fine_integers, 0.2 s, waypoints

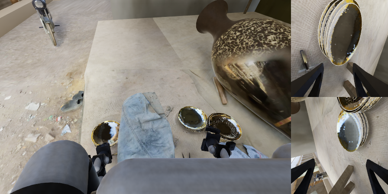R 429 -288 217, 86 -15 -49, -48 9 -87, 89. L 382 297 130, 75 16 -64, 62 16 77, 49. Base. Camera 62 61 901, 69 0 -72, 0 -100 0
42900,-28778,21715,-14540,17361,-10160,8878,38223,29737,12973,15145,19187,8782,4884,0,0,0

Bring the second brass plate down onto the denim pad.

42888,-28798,21653,-14558,17418,-10265,9000,38918,29789,11867,15274,19068,8911,5069,10,-23,4
